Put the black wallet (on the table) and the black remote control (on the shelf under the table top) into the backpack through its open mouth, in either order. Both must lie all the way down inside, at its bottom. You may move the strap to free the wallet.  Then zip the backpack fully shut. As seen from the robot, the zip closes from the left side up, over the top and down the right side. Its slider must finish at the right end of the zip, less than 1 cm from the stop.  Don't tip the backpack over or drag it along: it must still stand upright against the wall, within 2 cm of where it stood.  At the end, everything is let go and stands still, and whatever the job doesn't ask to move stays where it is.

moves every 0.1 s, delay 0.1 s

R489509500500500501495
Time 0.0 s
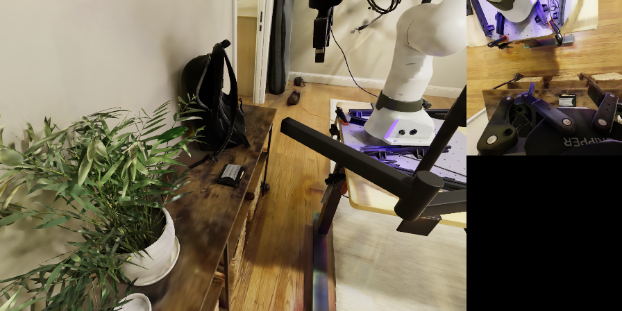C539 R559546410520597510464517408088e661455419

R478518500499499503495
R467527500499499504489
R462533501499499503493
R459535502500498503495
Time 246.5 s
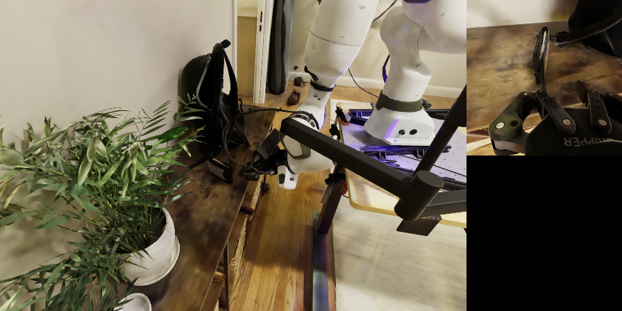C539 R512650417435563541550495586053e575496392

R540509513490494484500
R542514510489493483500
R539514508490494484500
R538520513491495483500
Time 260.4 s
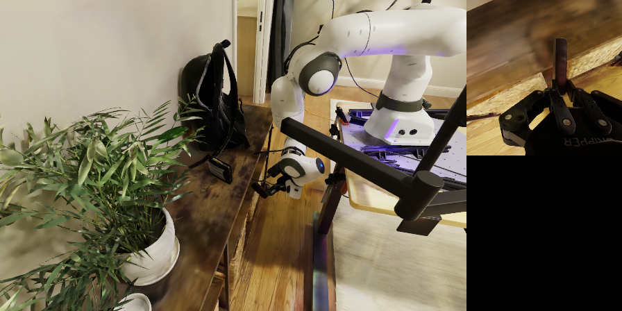C539 R543723457448579531568516572021e559556432

R515439521491525504490
R513432518491526503490e489430518
R512428515491527503490e491425520
R513425509490528502490
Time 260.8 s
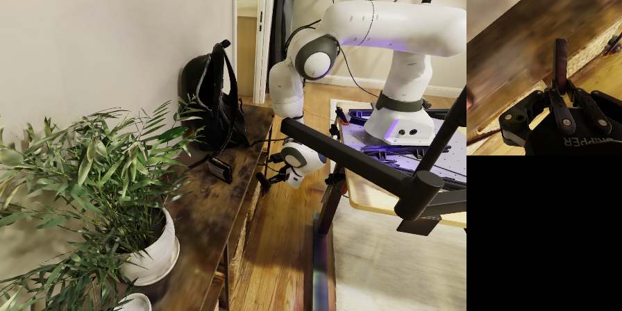C539 R544712462451580535580525555021e557546435

R514423505490528501490
R516420500490528501490
R517419497490528502490
R518417494491528503490
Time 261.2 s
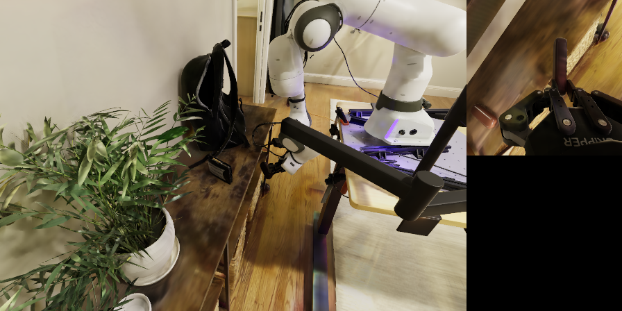C539 R545696463458583537590532531021e556528439

R520416491491528504490
R520416488492528505490
R519417486492527506490
R516418485493526508490
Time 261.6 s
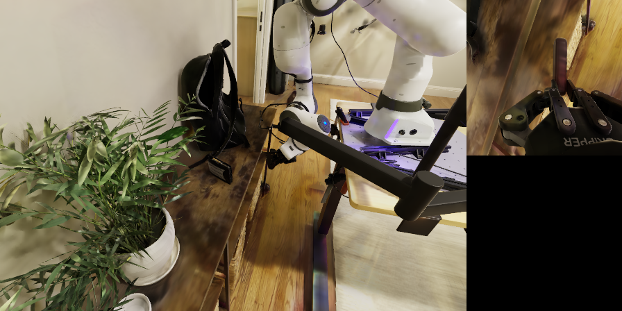C539 R547677460464585539593538502021e560508443

R513420484494526510490
R508422485494525512490
R505425485495524513490
R500428486495523515490
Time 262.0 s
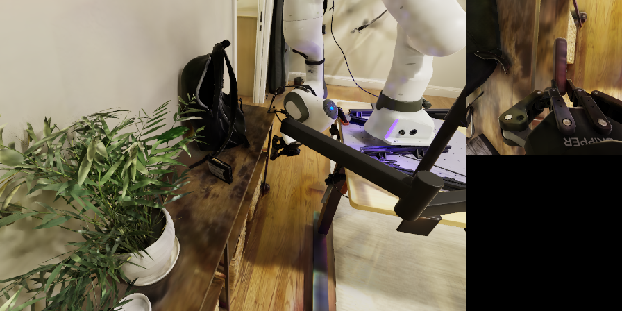C539 R547659455465584541585547477021e567491442

R496431487496522516490
R492434489497521518490
R490437491498520519490
R487441493499519520490
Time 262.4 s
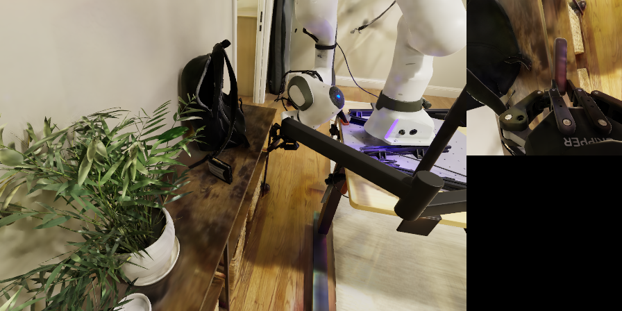C539 R542644448460581542570557456021e576478439

R486444494499519521490
R484447495499518522490
R483450496500517522490
R483452496500516522490
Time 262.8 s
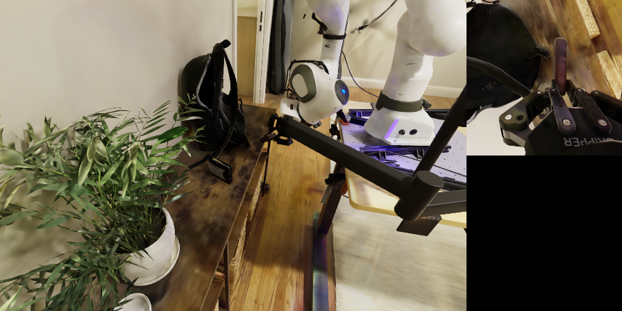C539 R533631444452574546547567442021e583470436

R482455496500516523490
R482457497500516523490
R481458497500515523490
R479460498500515523490
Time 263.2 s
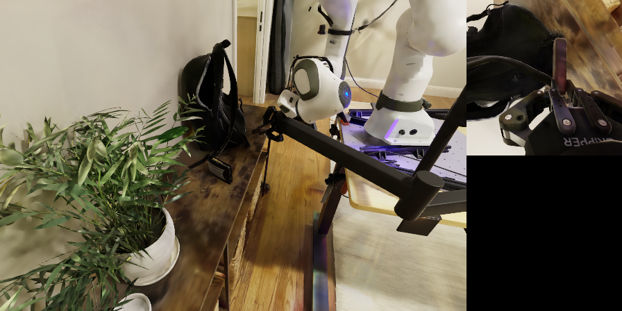C539 R524620441442563553518572433021e587467432

R477462498500515523490
R476464499500515523490
R476466499499515523490
R477469499499516522490
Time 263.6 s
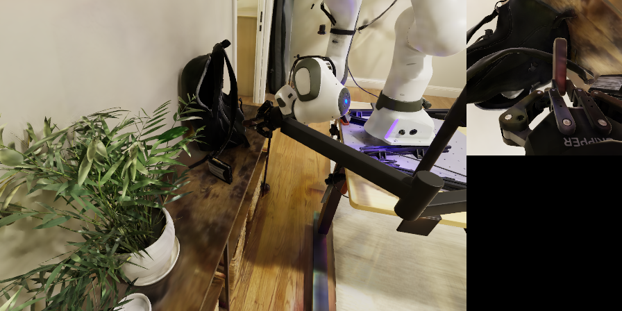C539 R514610439436550559491571430021e588467429

R477472500499516522490
R478475501499516522490
R478477501499516521490
R480479503499517521490
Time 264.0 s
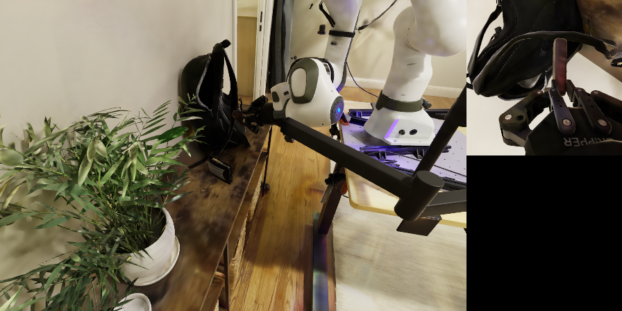C539 R505602437434537565465562430021e586468426

R480479504499517521490
R481479505499517521490
R481479505499517520490
R482479507498518520490
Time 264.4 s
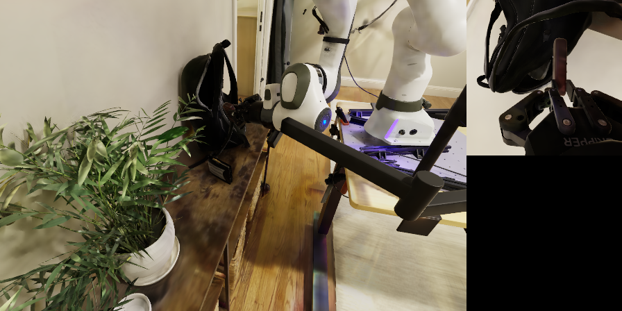C539 R497596437436526572445549433021e582472424

R483478507498518520490
R483477508498518520490
R484477509498519520490
R485477510498519520490
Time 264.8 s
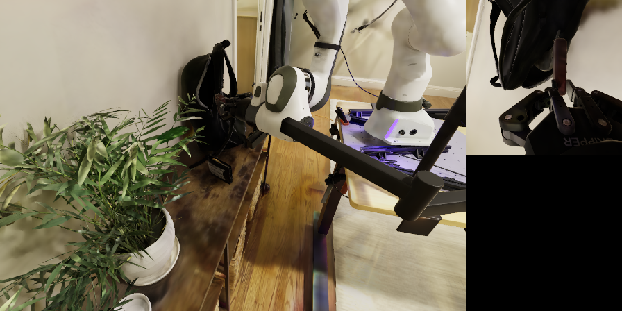C539 R488588438443515581424528441021e578476422

R485477510497519520490
R486477510497519520490
R486476511497519520490
R493484508499515513490
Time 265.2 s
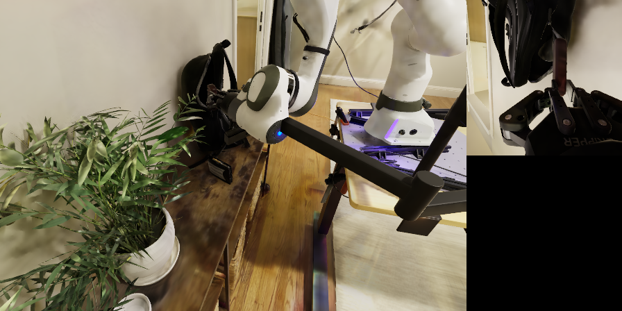C539 R482582440451509587413508451021e575480422

R501491506500510506490
R507498504502507501490
R511499503503506498490
R512498503503505498490
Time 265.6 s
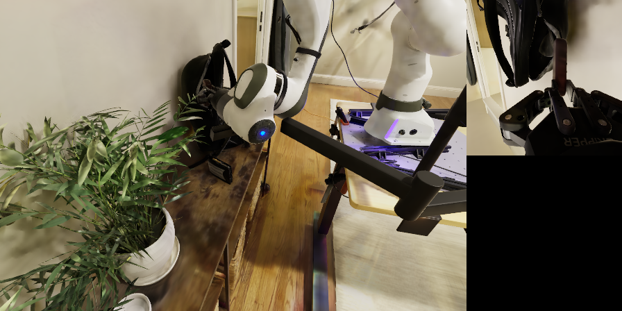C539 R478579441456507590410498456021e573482421

R512497503503505497490
R509497502502504498490
R506497501502502498490
R502498501
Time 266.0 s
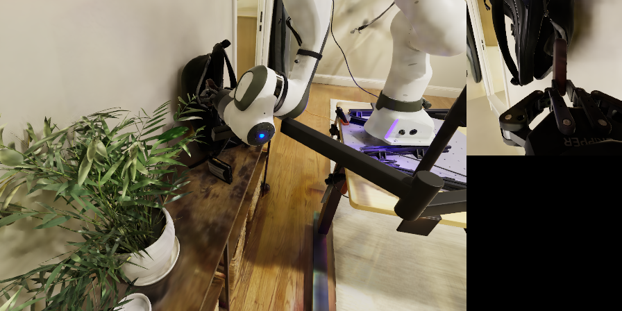C539 R481579442460506591408499460021e572483420

R500498501
hold
hold
hold
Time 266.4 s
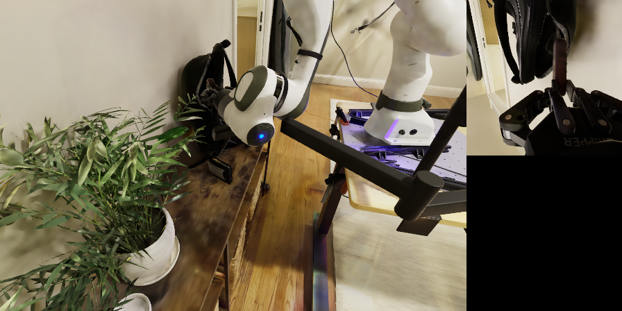C539 R481579442460505592408501460021e572483420

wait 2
R497505512499501500490
R494510525498503499490
R490515536497504499490
R487521543495504499490
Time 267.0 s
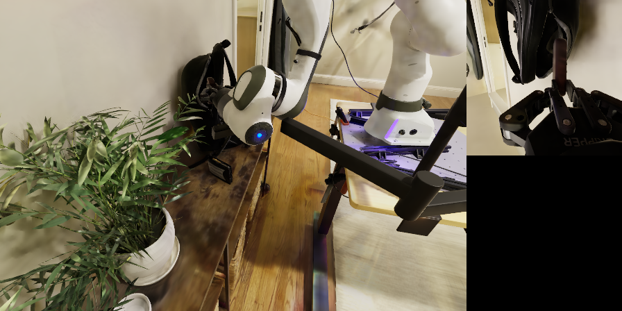C539 R481579445462504592408501462021e572483421

R485524544494503499490
R484525543494502499490
R482526539495501499490
R480526534495500499490
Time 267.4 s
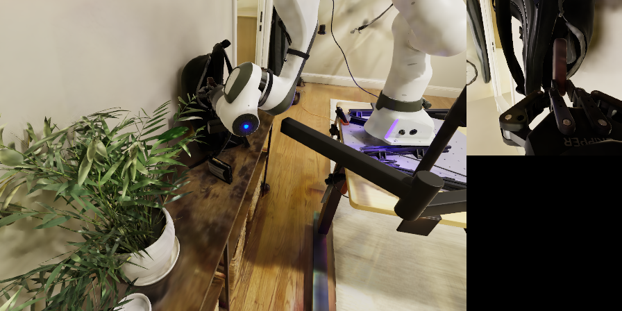C539 R478584460468509594405500468021e570486426

R482522523496499499490
R483522518496498499490
R484520514496498499490
R484520513496497499490
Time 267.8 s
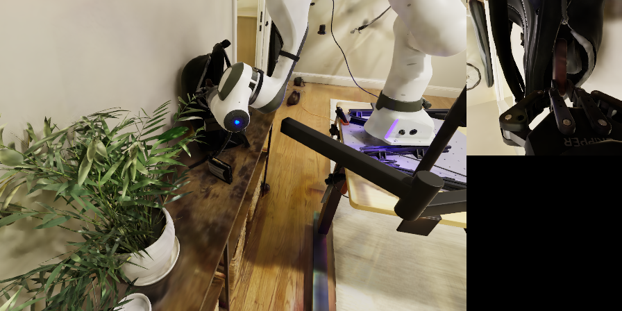C539 R476588466471512595404500470021e568488429

R485517511497497499490
R486516511497497499490
R487514509497497499490
R488514508497497499490
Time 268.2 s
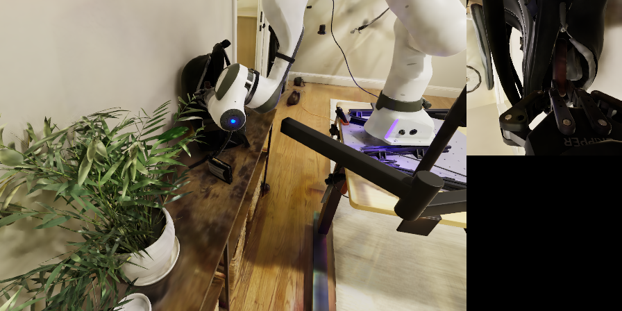C539 R474592470471514595404500471021e567490431

R488513508497497499490
R488513508497497499490
R488513509497497499490
R490512507498497500490
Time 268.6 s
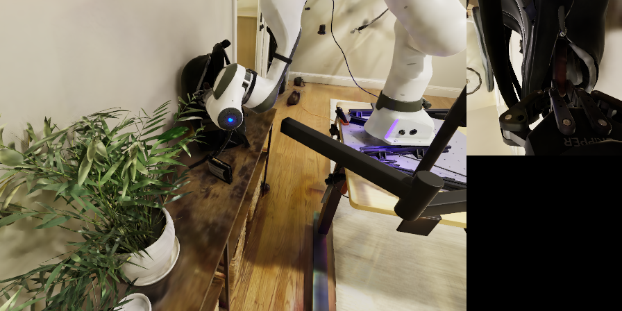C539 R473593472472516595404501471021e566491432

R491510505498497500516
R492509503499496500516
R492508501499496500516
R492508501498496500508
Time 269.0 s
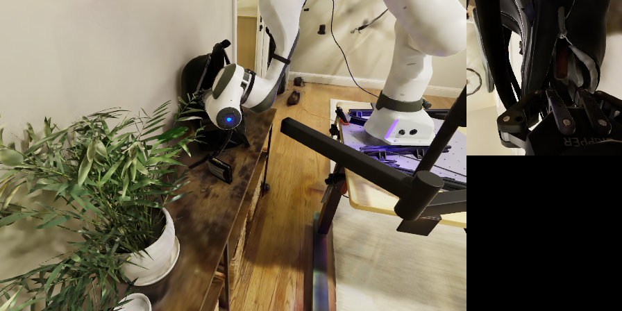C539 R472594473472516595404501471037e566492432

R493508501498497500500
R495508502498497500500
R497506502
R498504500
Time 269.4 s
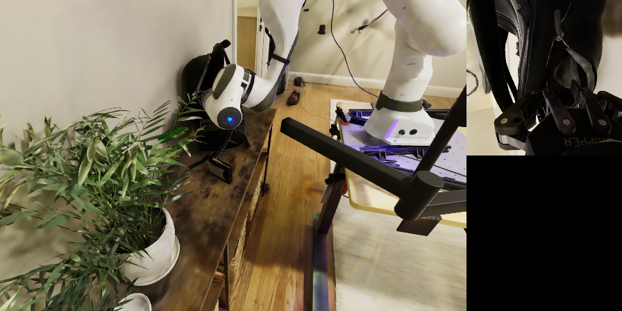C539 R471596473469517594405501469037e566492433

R500502499
R500500497
R500500497
R501499499
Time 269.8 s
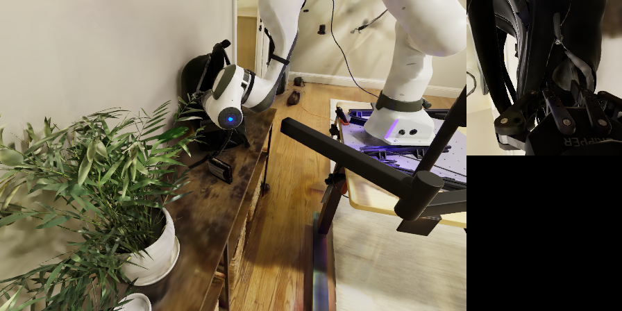C539 R470596473469518593405501468037e565492434

hold
R501499501
hold
hold
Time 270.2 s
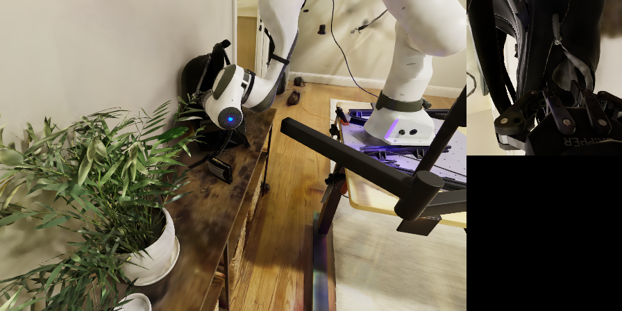C539 R470596473469518593405500468037e565492434

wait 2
R504497490
R506495480
R511493467
R516491458502501498500
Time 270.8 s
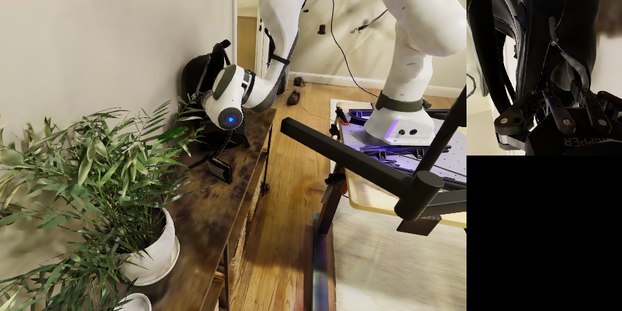C539 R470596470468519593406500467037e565492433

R520491458502501498500
R523496457505499490500
R524500458507496483500
R523504463509494477500
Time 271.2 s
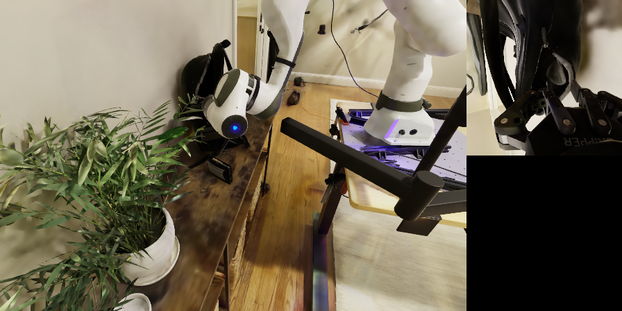C539 R472596457466519592406503465037e566492429

R522506468510493475500
R520507473511492474504
R519509476512492473500
R518510478512492473505
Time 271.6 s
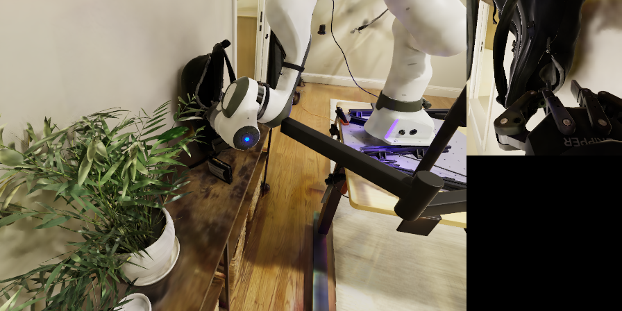C539 R475599447462520590413526458039e566492425

R517510478513492473500
R516511479513492473500
R516511480514491474500
R515511481514491474500
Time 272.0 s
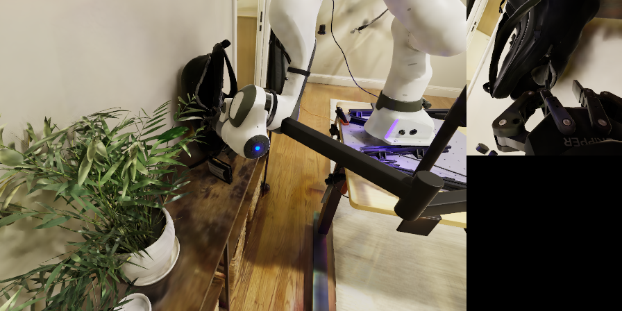C539 R479603439458521588429553453043e566493421

R515510482515490474500
R514510482515490475500
R513509482515490475500
R512509483516489475505
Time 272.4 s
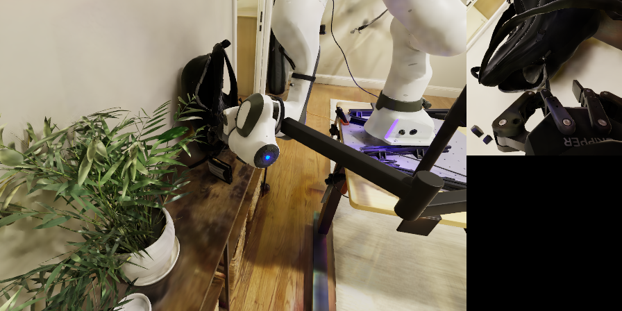C539 R482607434455522587446571454043e565494419

R511509483516489475505
R511509484516488476505
R512510484516488476500
R512510484517488476500
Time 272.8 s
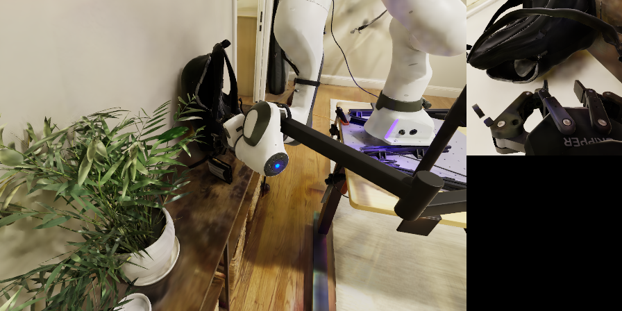C539 R484611429451523584470586459049e565496416

R512510484517488476500
R512510485517488477500
R512509485517488477500
R512509486518488477500
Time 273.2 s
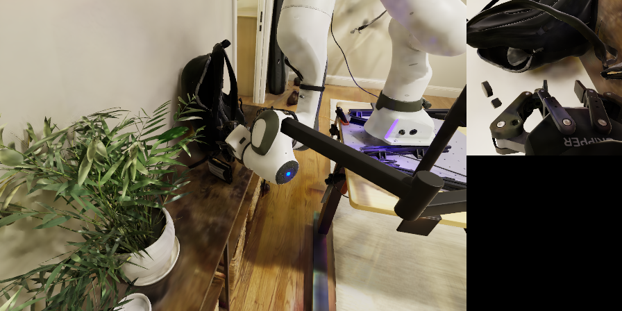C539 R487616423447523581498596471049e565498414

R511509487518488477500
R511509487518488478505
R511510488518488478505
R511510489518488478505
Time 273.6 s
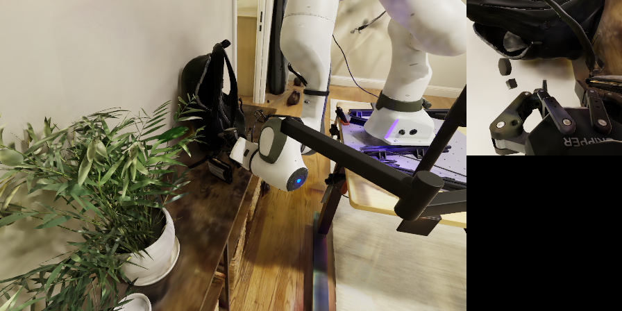C539 R490619419444524579519597484053e565499412

R511510489519488478500
R510510490519488479500
R510510490519487479500
R510510491519487479500
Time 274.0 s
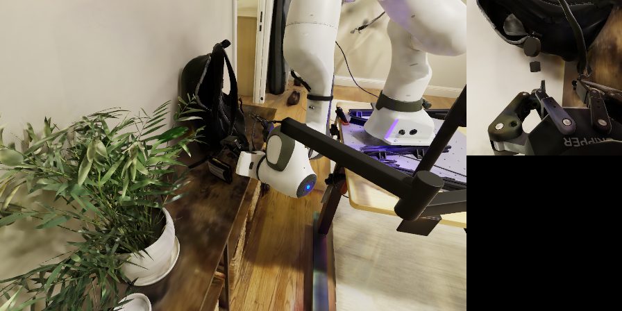C539 R493623415441525577540592502056e565501409

R510510491519487479500
R509511492519487479500e505503482
R509511492519487480500e505503482
R508512492519487480500
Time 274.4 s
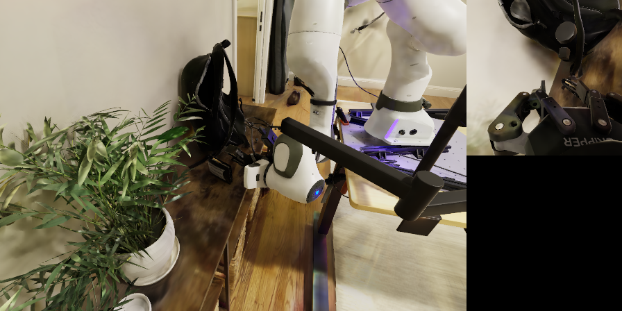C539 R496628411437525573558578524056e565503406

R508512492519487480500
R507514493520487480500
R506514495520487480500
R505516496520487480500
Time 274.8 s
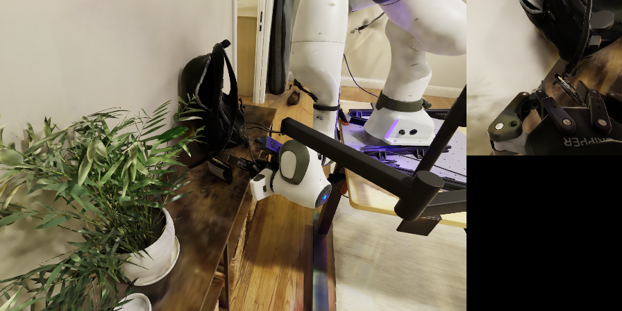C539 R498631408434525571567562541056e565505403

R505516496519487480500
R504516497520487480500
R504516497520487481500
R503515497519488482500
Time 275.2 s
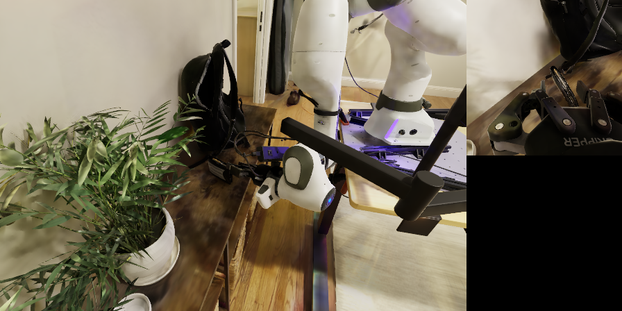C539 R499636407431526567571539558056e565508401

R503514497517489484500
R502512498515490487500
R500508499511493491500
R500507499510494492500
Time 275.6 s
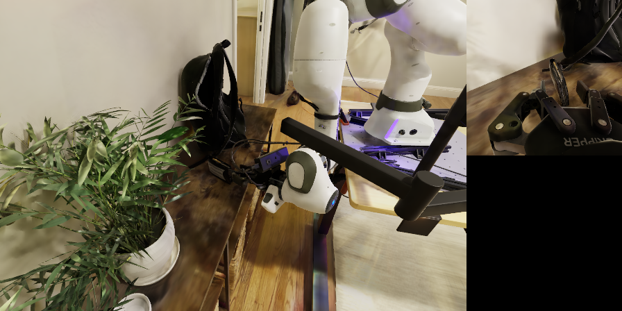C539 R501641406428526565569519569056e565510400

R499507499510493492500
R499508498511493491500
R499508498510493491500
R499506499508495494500
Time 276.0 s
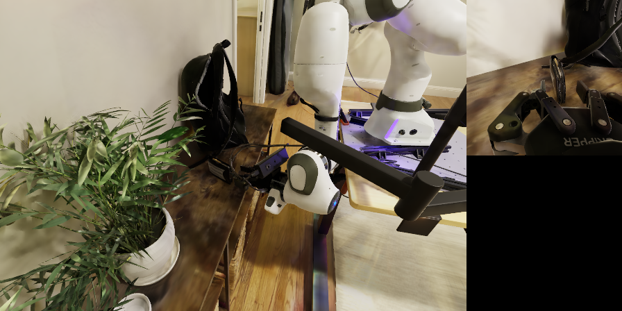C539 R501643405427527563567507574056e565511399

R497504499505496496500
R497502500504497498500
R496501500503498499500
R496501500502498499500
